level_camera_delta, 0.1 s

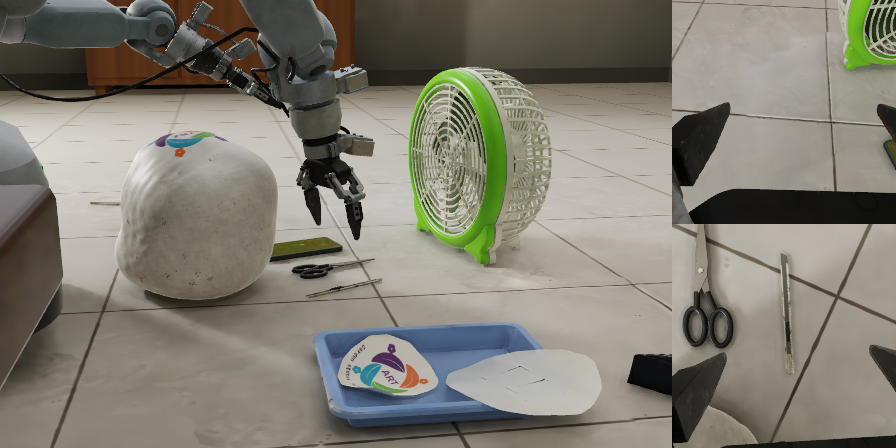R 2 326 1177, 17 98 11, 57 -1 -82, 101. L -118 182 1626, 81 56 17, 21 -1 -98, 101. Camera 424, 0 26 97, 100 0 0

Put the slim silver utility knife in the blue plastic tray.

R499502500500500500498
